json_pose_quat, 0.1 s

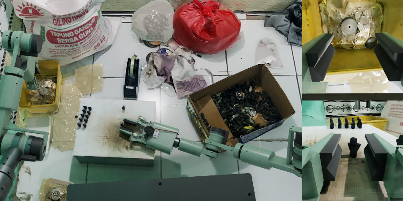R 440 106 138, 41 91 -8, 91 -41 1, 25. L 646 444 162, 12 6 -99, 99 -3 11, 45. Camera 13 37 1355, 40 -2 -92, -6 -100 0
{"right": {"position": [0.440, 0.106, 0.138], "rotation": [0.366, -0.614, -0.403, -0.571], "gripper": 0.025}, "left": {"position": [0.646, 0.444, 0.162], "rotation": [0.018, 0.716, 0.695, 0.063], "gripper": 0.045}}

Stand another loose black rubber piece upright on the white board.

{"right": {"rotation": [0.367, -0.615, -0.402, -0.571], "gripper": 0.027}, "left": {"position": [0.647, 0.444, 0.162], "gripper": 0.046}}
